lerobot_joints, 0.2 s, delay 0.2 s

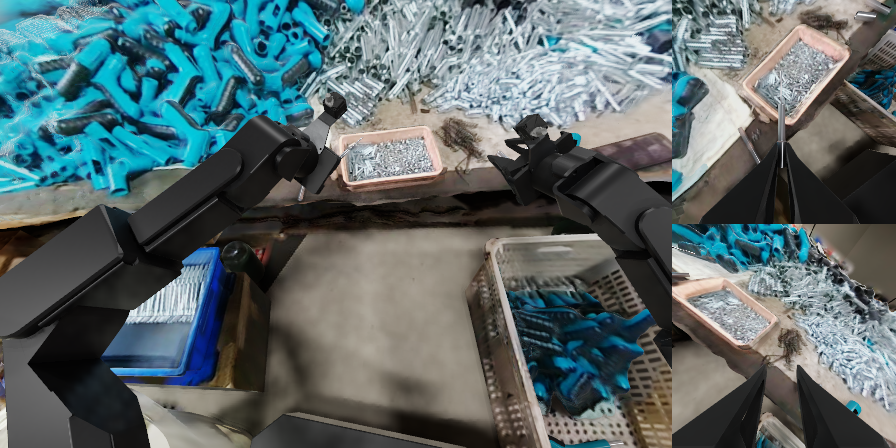R joints -78 35 60 -76 -55 15 43, 655 -142 718, 76 49 -43, 64 -66 39, 34. L joints 97 -36 -83 82 87 11 -69, 596 152 713, 51 -27 -82, -56 -83 -8, 9. Camera 243 41 1149, 48 15 -86, 17 -98 -8
{"right_j1.pos": -78.5, "right_j2.pos": 35.1, "right_j3.pos": 60.5, "right_j4.pos": -75.9, "right_j5.pos": -55.0, "right_j6.pos": 15.0, "right_j7.pos": 42.7, "right_grip.pos": 34, "left_j1.pos": 97.4, "left_j2.pos": -36.5, "left_j3.pos": -83.5, "left_j4.pos": 82.2, "left_j5.pos": 87.4, "left_j6.pos": 11.5, "left_j7.pos": -68.5, "left_grip.pos": 9}

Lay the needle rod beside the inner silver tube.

{"right_j1.pos": -77.8, "right_j2.pos": 34.2, "right_j3.pos": 58.4, "right_j4.pos": -70.5, "right_j5.pos": -60.0, "right_j6.pos": 4.7, "right_j7.pos": 50.2, "right_grip.pos": 36, "left_j1.pos": 96.6, "left_j2.pos": -37.0, "left_j3.pos": -84.1, "left_j4.pos": 85.4, "left_j5.pos": 86.3, "left_j6.pos": 29.2, "left_j7.pos": -69.4, "left_grip.pos": 0}
